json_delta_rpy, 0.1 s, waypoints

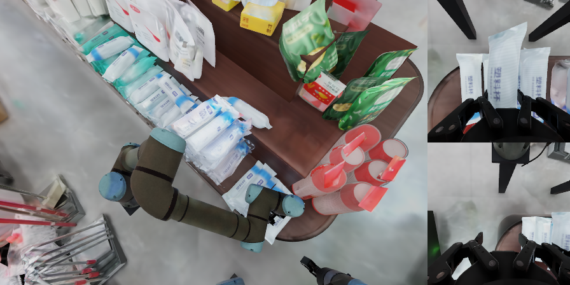R 352 -428 240, 0 0 -100, 0 100 0, 88. L 443 -149 133, 0 13 -99, 0 99 13, 68. Camera 236 -54 1188, 22 29 -93, 71 -71 -5

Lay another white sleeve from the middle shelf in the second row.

{"right": {"position": {"x": -0.4, "y": -0.5, "z": 0.7}, "rotation": {"roll": 0.5, "pitch": -0.4, "yaw": 0.0}}, "left": {"position": {"x": 7.5, "y": 5.1, "z": -8.9}, "rotation": {"roll": 0.1, "pitch": 0.0, "yaw": -0.2}, "grip": 0.34}}
